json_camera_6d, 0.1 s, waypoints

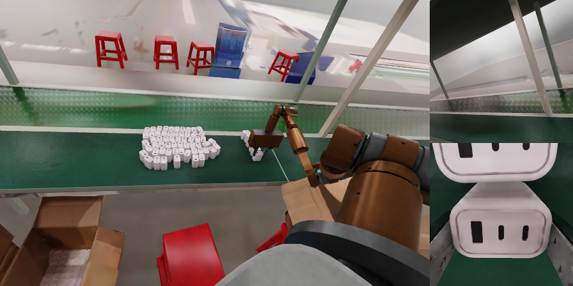R 237 60 1099, -15 73 66, 98 2 20, 43. L -755 47 200, -56 -75 34, 63 -11 77, 84. Base. Head -40 45. Camera 787, 15 -73 -66
{"right": {"position": [0.237, 0.060, 1.099], "rotation": [-0.136, -0.681, 0.720, 0.979, 0.019, 0.203], "gripper": 0.043}, "left": {"position": [-0.755, 0.047, 0.200], "rotation": [0.542, -0.649, -0.534, 0.625, -0.114, 0.772], "gripper": 0.084}, "base": [0.000, 0.000, 0.000], "head": [-0.697, 0.783]}

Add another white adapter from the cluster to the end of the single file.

{"right": {"position": [0.237, 0.060, 1.099], "rotation": [-0.137, -0.682, 0.718, 0.979, 0.017, 0.203], "gripper": 0.044}, "left": {"position": [-0.756, 0.047, 0.200], "rotation": [0.541, -0.650, -0.534, 0.624, -0.115, 0.773], "gripper": 0.084}, "base": [0.000, 0.000, 0.000], "head": [-0.697, 0.783]}
